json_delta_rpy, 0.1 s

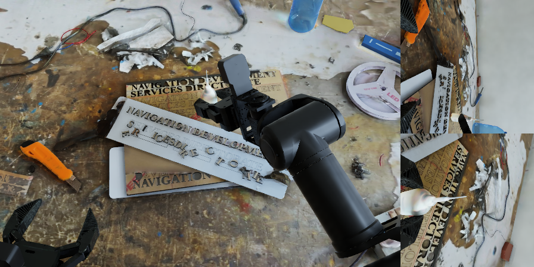R 668 -21 51, 65 43 -62, 55 -84 0, 41. L 376 233 110, 96 -12 -27, -13 -99 -1, 95. Camera 112 -33 824, 51 3 -86, 6 -100 0

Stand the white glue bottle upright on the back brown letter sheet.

{"right": {"position": {"x": 1.3, "y": 0.0, "z": 3.6}, "grip": 0.28}}
